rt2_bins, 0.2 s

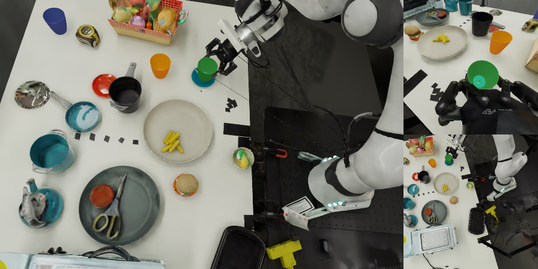R 433 -420 64, 61 39 -68, 54 -84 0, 75. Camera 548 233 963, -11 -38 -92, -99 -6 15

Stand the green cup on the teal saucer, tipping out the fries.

0 128 128 128 128 128 128 153
